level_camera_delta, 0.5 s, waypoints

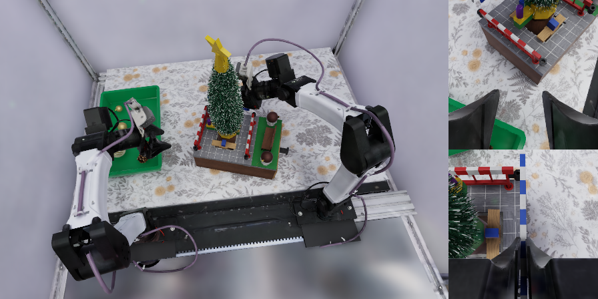R 34 705 547, -85 48 20, 22 -2 98, 7. L -203 674 390, 80 38 46, 50 -1 -87, 53. Camera 881, -2 89 46, 100 2 0

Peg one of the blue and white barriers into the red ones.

R500507496497498499493 L500501500499500500501
